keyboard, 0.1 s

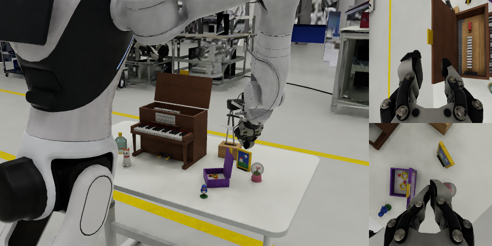R 198 430 1102, -12 83 55, 98 0 21, 0. L -85 180 1407, 79 61 -5, -44 51 -74, 33. Camera 565, 0 31 95, 100 0 0

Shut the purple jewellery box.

R> d1 f1 s3 q1
